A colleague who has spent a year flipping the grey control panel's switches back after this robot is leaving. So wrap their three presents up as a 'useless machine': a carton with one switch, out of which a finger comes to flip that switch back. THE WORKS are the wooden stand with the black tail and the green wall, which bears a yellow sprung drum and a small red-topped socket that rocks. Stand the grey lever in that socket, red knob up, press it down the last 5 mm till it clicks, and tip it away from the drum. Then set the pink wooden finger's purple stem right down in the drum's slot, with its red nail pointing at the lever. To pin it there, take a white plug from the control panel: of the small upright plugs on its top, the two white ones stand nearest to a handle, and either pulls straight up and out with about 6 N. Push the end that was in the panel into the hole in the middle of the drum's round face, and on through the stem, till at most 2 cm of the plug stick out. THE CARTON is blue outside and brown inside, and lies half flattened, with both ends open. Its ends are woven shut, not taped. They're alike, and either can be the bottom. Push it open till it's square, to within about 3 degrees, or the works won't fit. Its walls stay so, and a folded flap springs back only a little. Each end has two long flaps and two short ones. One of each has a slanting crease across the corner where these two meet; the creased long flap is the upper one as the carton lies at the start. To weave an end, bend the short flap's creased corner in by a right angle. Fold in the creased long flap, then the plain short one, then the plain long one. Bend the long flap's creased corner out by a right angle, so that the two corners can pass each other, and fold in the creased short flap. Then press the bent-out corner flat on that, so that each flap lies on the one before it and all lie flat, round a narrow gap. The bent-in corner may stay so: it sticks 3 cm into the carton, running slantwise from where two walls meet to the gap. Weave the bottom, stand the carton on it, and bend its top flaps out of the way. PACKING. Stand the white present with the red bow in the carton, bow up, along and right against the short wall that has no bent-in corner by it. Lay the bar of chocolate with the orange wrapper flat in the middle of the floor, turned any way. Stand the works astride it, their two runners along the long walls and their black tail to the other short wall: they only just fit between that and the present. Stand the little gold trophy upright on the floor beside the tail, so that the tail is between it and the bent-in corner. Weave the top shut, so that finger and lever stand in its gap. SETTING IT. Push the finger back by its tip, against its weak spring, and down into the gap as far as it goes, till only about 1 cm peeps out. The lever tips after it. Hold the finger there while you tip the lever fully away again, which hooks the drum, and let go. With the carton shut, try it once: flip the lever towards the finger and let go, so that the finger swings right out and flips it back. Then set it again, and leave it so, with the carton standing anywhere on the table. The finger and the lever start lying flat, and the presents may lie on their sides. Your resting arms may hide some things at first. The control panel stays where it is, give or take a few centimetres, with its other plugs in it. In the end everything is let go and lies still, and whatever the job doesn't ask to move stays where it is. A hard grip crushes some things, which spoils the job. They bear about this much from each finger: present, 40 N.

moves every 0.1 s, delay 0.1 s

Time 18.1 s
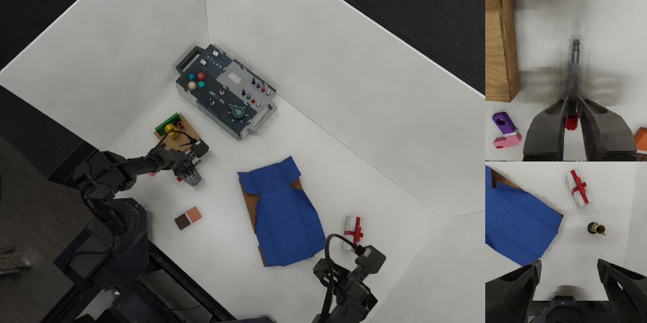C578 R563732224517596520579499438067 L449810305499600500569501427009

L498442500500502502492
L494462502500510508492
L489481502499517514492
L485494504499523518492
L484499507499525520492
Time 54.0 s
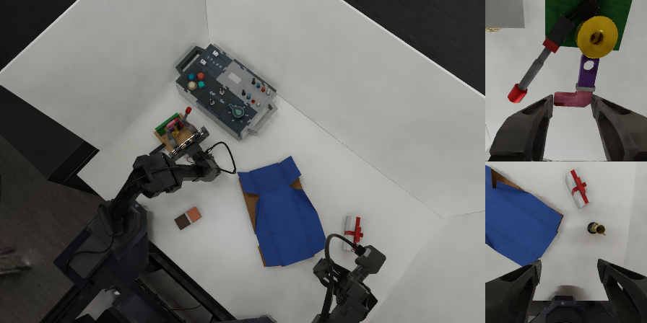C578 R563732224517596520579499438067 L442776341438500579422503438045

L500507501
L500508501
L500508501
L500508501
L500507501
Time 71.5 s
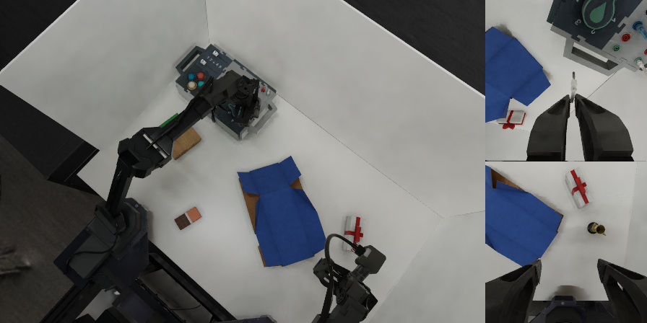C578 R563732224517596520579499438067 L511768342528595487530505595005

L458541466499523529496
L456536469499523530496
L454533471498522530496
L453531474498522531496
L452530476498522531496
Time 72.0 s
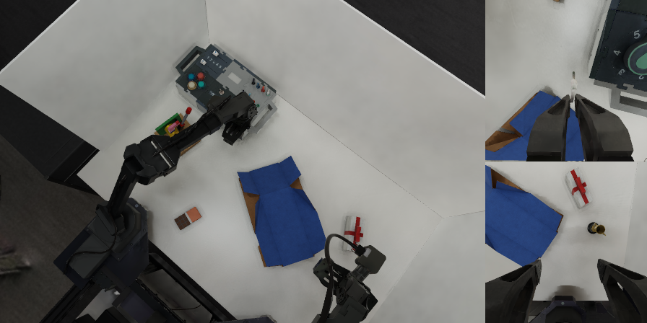C578 R563732224517596520579499438067 L494781330483598486553521582005

L453527480498522532496
L454526481497521532496
L454523484497521533496
L455520486497522533496
L457516488497522533496
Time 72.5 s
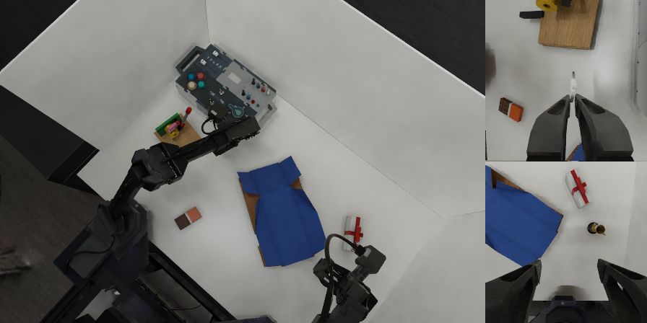C578 R563732224517596520579499438067 L476787323443582497562546564004

L460513490497522533496
L463511493497522533496
L466509494497522533496
L470507496497522533496
L473505498498523533496
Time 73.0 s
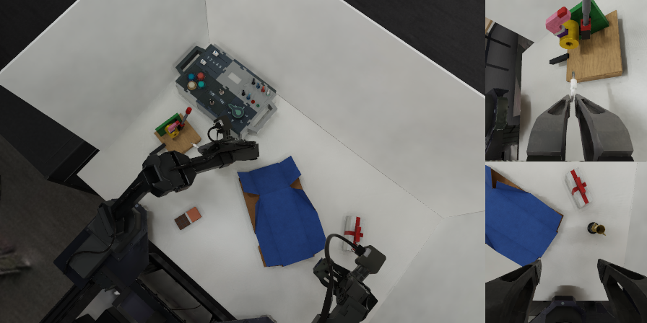C578 R563732224517596520579499438067 L462788321416552518554572544004

L472516501498518527496
L470526504498513520496
L476523503498507513496
L484515501498503509496
L489509499499501506496
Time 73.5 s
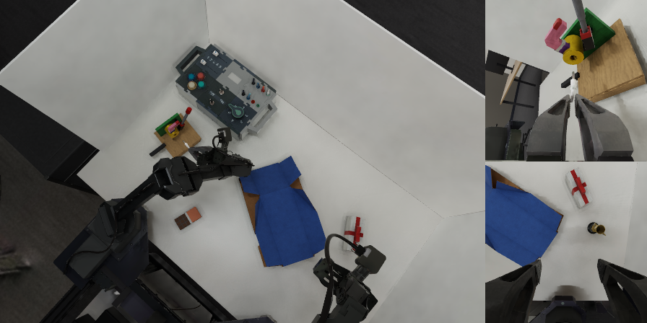C578 R563732224517596520579499438067 L454792322412530536542584533004

L491508499499501506496
L491507499499501506496
L491507498499500506496
L493505498499500504496
L495502499
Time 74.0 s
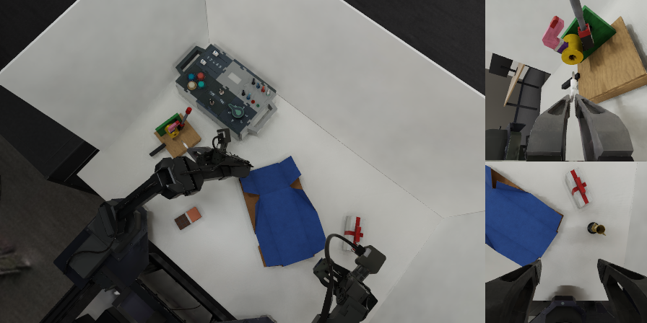C578 R563732224517596520579499438067 L453794322411528536540586532004

L498501500
hold
hold
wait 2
L496500503501501500496
L493501505
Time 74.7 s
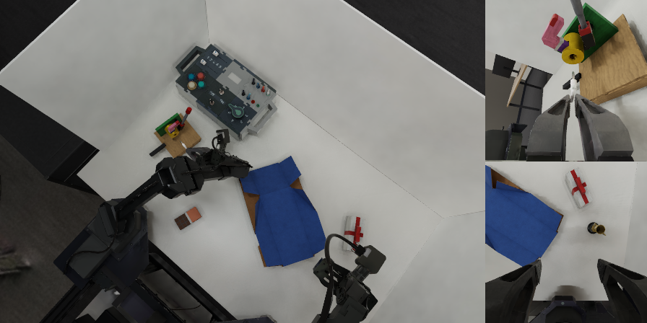C578 R563732224517596520579499438067 L452794322410526536538587532004

L492502506501502500496
L494501505
L495500505
L496500505
L495499506501501499496
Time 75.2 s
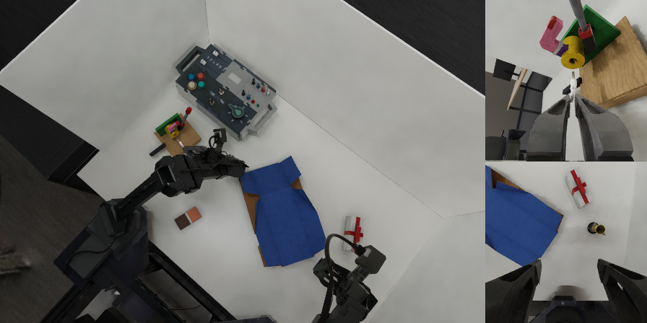C578 R563732224517596520579499438067 L449795324411524538537587532004

L495499506
L498498504
L500498502
L502498501
L502498501
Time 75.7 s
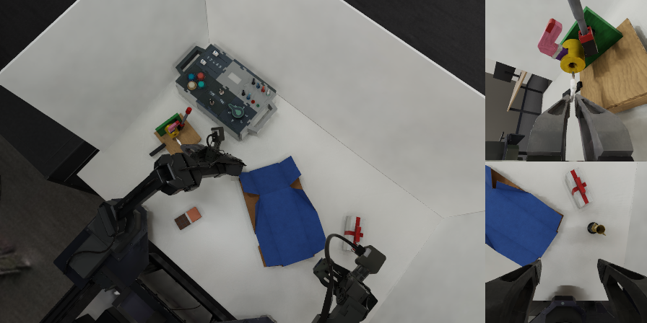C578 R563732224517596520579499438067 L447796326411524539537587532004

L502497501
L501497501
L501498500
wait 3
L498500502
L496500504
L496500505
L496499506
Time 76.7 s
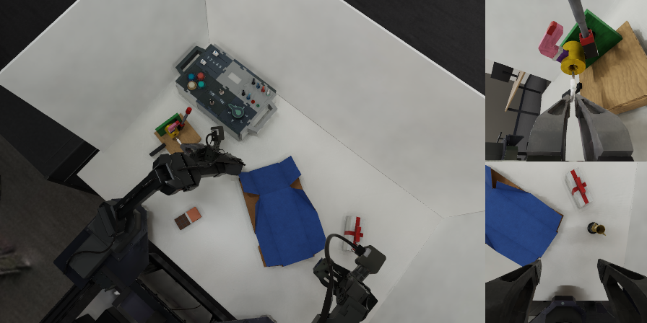C578 R563732224517596520579499438067 L447795326411525539538587532004

L495500506
L495500506
L495500507
L495500507
L495500508
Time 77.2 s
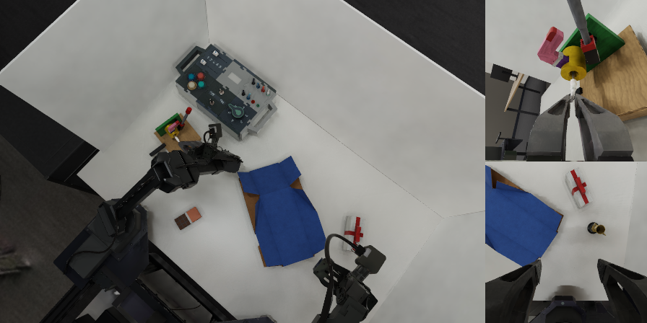C578 R563732224517596520579499438067 L445795329411525539538586533004

L496500505
L499500503
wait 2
L498500504
L496500506500502501496
L496499507
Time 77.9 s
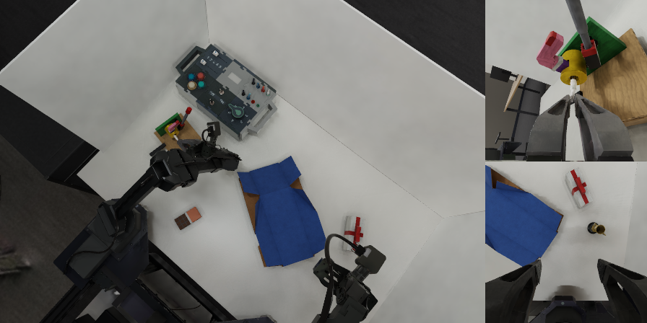C578 R563732224517596520579499438067 L444795330411525539539586533004

L494500507
L494500508
L494500507
L494500507
L493500508
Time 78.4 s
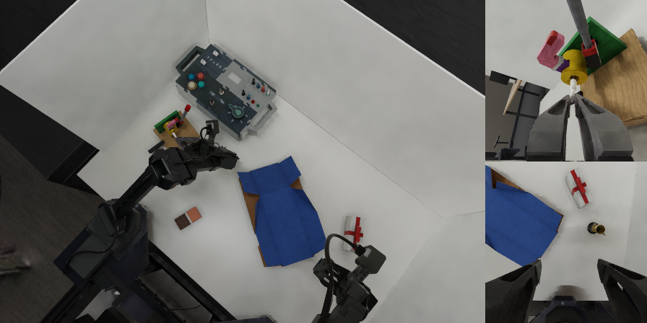C578 R563732224517596520579499438067 L442795333412524541539586533004

L493500507
L495500505
L496500503
L498500502
L498500502
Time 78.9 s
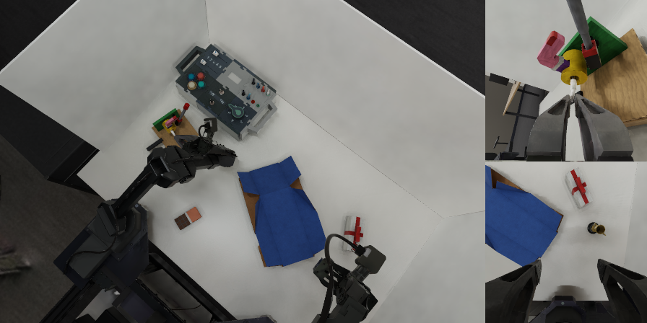C578 R563732224517596520579499438067 L441795334412524541539586532004

L498500502
L498500501
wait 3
L500500500
L501500500
L502500500499501500496
L502500500
L501499501
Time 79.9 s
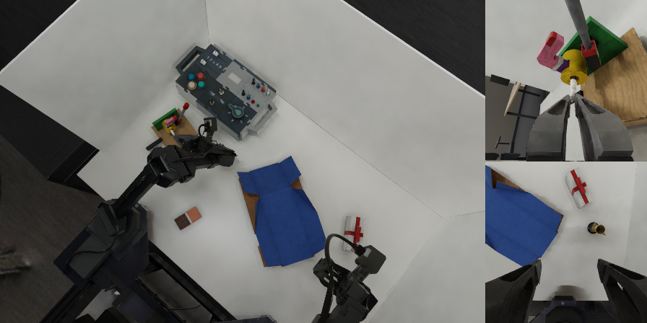C578 R563732224517596520579499438067 L441795335412524540538587532004

L501499502
L500499504
L499500505
L498500506
L498499506
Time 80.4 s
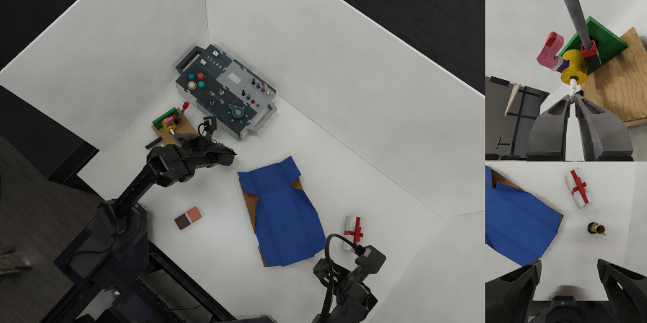C578 R563732224517596520579499438067 L440795336412524541538587531004

L499500504
hold
hold
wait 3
L502499499501503500496
L504499497501505500496
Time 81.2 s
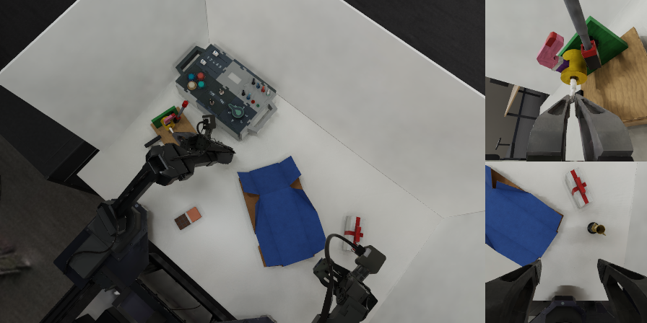C578 R563732224517596520579499438067 L439795337412525541539587531004

L504499497501504500496
L504499498
L504499498
L504499498
L504500497
L504500497
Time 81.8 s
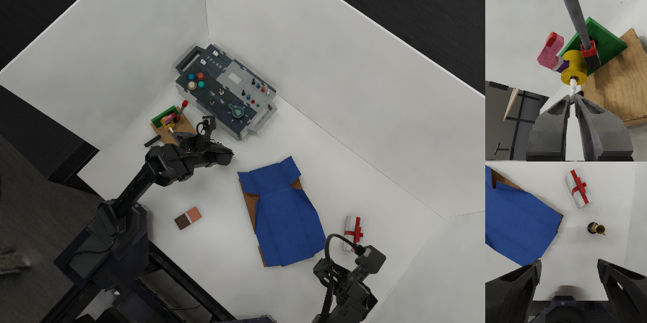C578 R563732224517596520579499438067 L439795337413524543539587530004

L503500498
L502500499
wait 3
L499500501
L497500502
L496500504
L496500506
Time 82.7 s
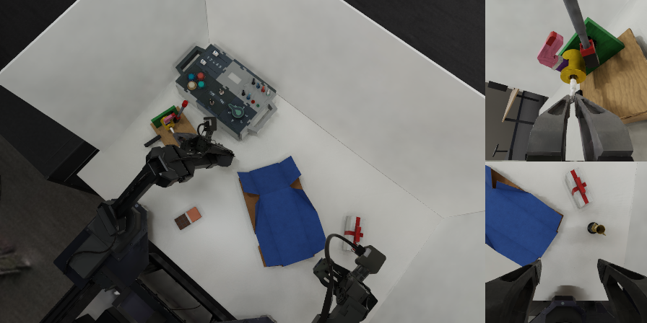C578 R563732224517596520579499438067 L440795337414524544540587530004

L495500507
L494500507
L494500507
L494500507
L495500506
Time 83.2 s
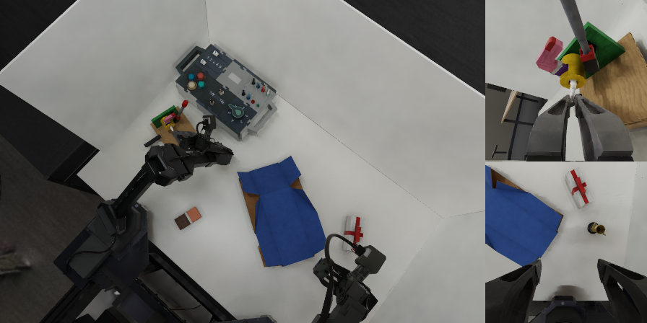C578 R563732224517596520579499438067 L439795338414524545540586530004

L496500504
L497500503
L497500502
L497500502
L498500502
hold
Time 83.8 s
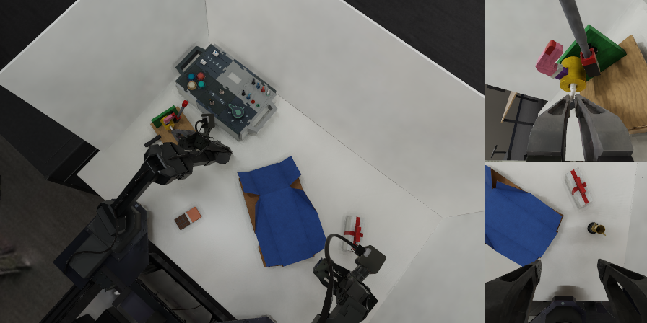C578 R563732224517596520579499438067 L438795339414524545540586531004

hold
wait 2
L498500501
L498500503
L497500504
L497501505
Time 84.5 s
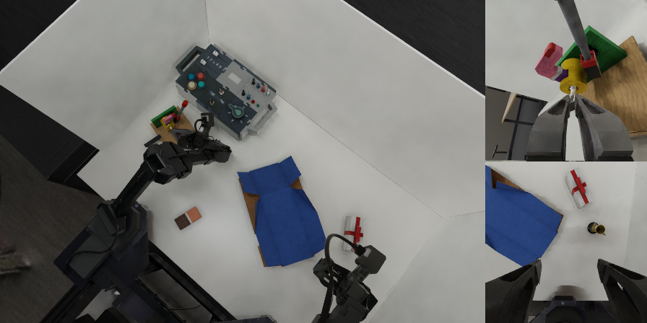C578 R563732224517596520579499438067 L438795340414524544540587530004

L497500505
L496500505
L498500503
hold
hold
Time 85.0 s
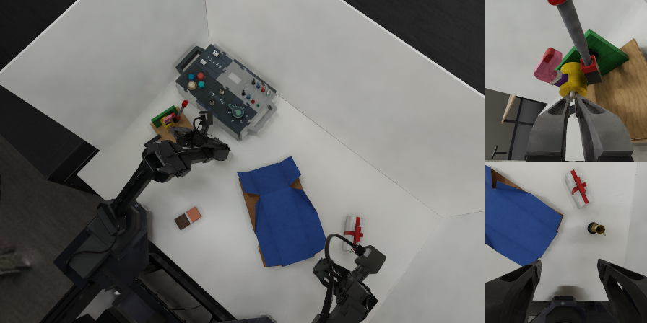C578 R563732224517596520579499438067 L437795342414524545540587530004

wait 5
L500500499500500500516
L501500499501500500516
L504499494501500500513
L508498490
L510498487
L509498490
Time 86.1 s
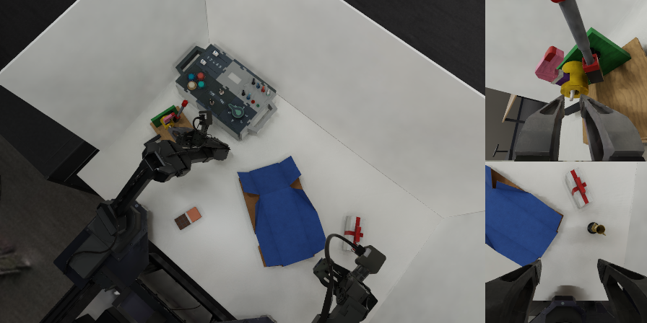C578 R563732224517596520579499438067 L437795341413524544539587530017

L509498490
L508498491
L508498489
L509498489
L509498489
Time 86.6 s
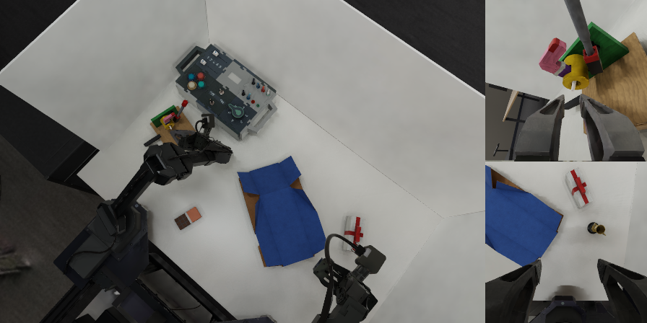C578 R563732224517596520579499438067 L439794338413524544539587530017

L507499491
L505499494
L504499495
L504499496
L505499496
L504500496
L503500497
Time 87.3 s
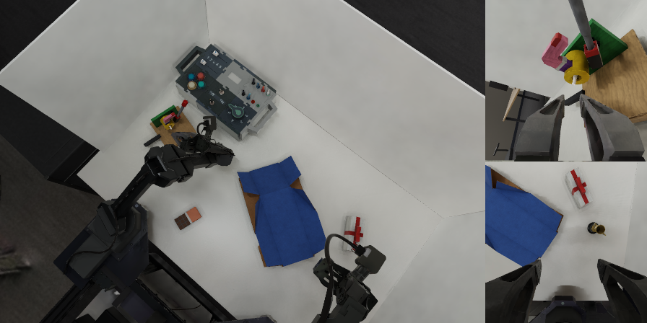C578 R563732224517596520579499438067 L440794336413524544539587531017

L502500498
hold
hold
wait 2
R493510519495496501500 L500488496
R486520538491491503500 L499476492
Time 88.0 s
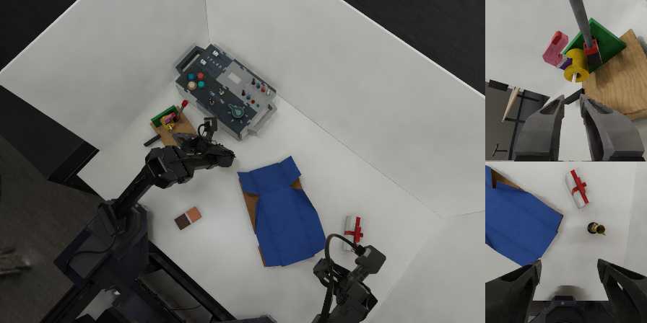C578 R563732225517597520579499438067 L441793336414524544540586531017

R478526551488488502500 L480476490
R474526553489487501500 L460482490
R471528549489488500500 L446488489
R468529547489489499500 L441490489
R465529543490489497478 L441491485
